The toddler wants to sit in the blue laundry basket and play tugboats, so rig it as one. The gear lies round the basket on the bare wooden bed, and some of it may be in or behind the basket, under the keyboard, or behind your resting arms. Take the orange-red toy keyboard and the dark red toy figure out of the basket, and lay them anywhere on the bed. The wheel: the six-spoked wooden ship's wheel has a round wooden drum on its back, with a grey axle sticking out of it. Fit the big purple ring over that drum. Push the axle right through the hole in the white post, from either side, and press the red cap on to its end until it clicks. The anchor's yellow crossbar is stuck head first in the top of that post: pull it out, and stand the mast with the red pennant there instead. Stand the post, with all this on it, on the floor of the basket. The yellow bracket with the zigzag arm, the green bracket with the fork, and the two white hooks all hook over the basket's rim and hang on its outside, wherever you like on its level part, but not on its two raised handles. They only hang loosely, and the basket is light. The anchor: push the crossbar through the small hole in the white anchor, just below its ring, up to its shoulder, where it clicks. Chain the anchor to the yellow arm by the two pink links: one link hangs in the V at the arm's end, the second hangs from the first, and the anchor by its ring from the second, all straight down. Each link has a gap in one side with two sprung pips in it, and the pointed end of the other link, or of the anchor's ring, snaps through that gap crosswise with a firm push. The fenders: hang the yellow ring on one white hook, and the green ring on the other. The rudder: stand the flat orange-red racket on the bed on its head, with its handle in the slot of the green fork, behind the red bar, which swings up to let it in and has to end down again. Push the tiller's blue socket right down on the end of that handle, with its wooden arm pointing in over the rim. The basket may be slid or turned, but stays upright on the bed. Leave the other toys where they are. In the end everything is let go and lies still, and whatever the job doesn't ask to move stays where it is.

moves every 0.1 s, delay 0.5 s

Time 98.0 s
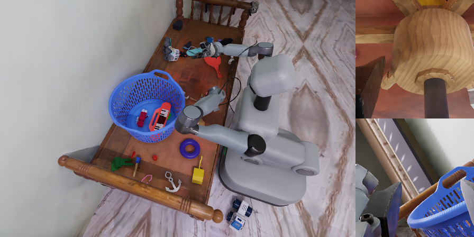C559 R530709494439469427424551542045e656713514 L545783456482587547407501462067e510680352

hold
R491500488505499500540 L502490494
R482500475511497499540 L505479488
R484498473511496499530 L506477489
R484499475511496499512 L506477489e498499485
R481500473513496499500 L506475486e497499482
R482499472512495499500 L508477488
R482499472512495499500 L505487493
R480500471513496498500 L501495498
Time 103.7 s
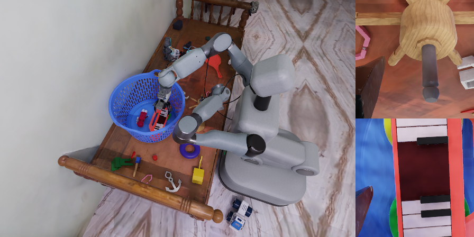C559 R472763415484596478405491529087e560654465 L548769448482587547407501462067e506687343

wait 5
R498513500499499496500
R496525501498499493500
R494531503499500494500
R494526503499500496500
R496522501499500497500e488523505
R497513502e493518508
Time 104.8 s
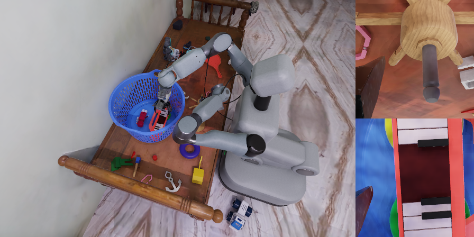C559 R472766414488596476404495528087e557657464 L548769448482587547407501462067e506687343

R498509498
R498510497
R500512499
R500510498
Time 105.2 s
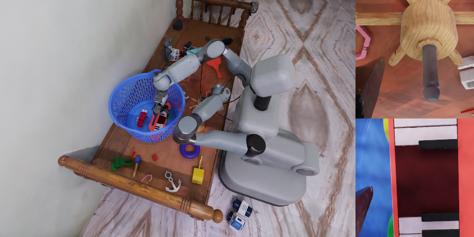C559 R470775415493597476404500527087e552664463 L548769448482587547407501462067e506687343

R500509499
R500509498e497510505
R500508499e497511506
R499507498
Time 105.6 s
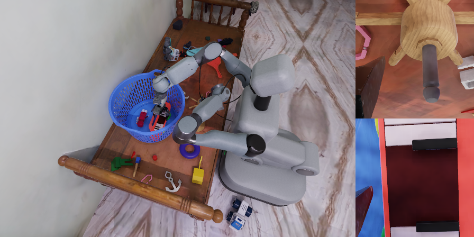C559 R470779414494597475404501528087e550668464 L548769448482587547407501462067e506687343

R499504500
R500502501
R500501501500500500460
R500501501500500500460
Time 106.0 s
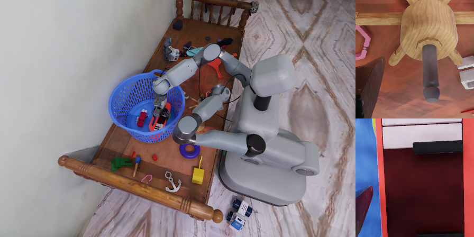C559 R470782413494597475404501527087e549671465 L548769448482587547407501462067e506687343

R500501501500500500460
R500502501500500500460
R500502501500500500460
R500502501500500500460
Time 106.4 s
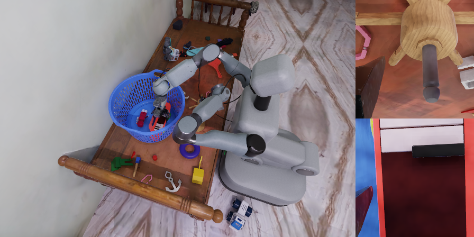C559 R469783413494597475404501528077e549672465 L548769448482587547407501462067e506687343

R500502501
R501501501
R501501501
R501501501
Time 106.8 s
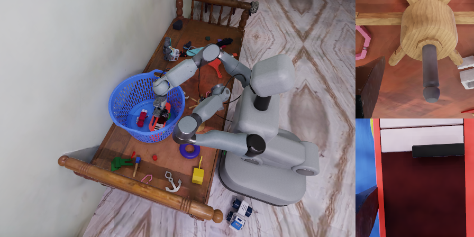C559 R469783413494596474404501528074e549672465 L548769448482587547407501462067e506687344

R501501501
R500501501
R500501501
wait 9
R500482501 L510484503496496497488
R500462501501499501490 L520468505491491493488
R495443500501497507490 L522453512491489493491
R493438501501496512490 L520452511491488492500e529440524
R494446501501495513490 L512463502494489493500e527442506
R496456500502495512490 L499474494496489497500
R497461500502495512490 L501483486495489495500
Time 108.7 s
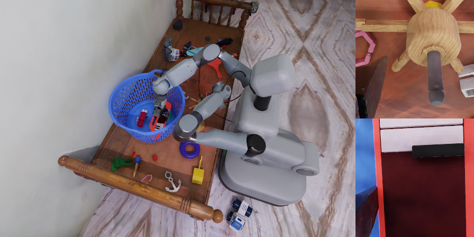C559 R470777414494597476404501527074e551668466 L553764447485591538410503457058e509681347

R499473498500497508490e515489509 L501488493497494497500e515473491
R499472498500497507490 L496491487498494497500e515470482
R497466499501496510490 L492494474497490497500
R494457500501495513490 L492494469496489495500
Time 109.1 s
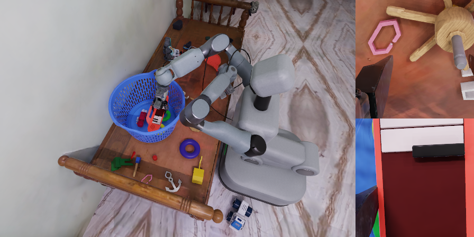C559 R467755416477595478404482520074e560656469 L560749445491597524420507441056e518663352

R498472499501497508490 L497497479497494497500e509484481
R500474499501497507490 L494498480498494498500e511482477
R499467501502495510490 L491499469497492497500
R497458502502495512490 L489500464497490496500
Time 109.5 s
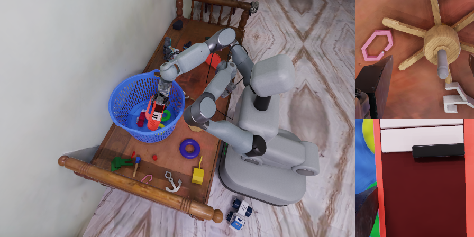C559 R466746417468592479406471516074e566652472 L559746440494598520427509432056e521656347

R499471499501497508490 L494501476498493497500e507492475
R500472501501497508490 L495501476499494497500e510489474
R501467505502496510490 L491500469498492497500
R501460507502495512490 L490501464497491496500
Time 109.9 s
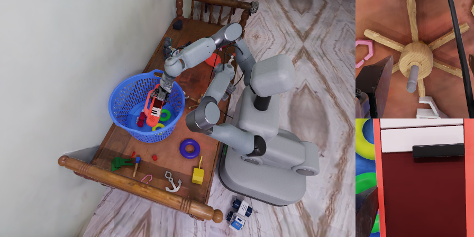C559 R464734419458588479409459510074e573647475 L557744429498599515435510425056e523651337

R502473503501496508490 L494501476498494497500
R505476507502497507490 L494501476499494497500e512494473
R508472513504496508490 L493501469499492496500e516494464
R510466518504496510490 L490500464498490496500
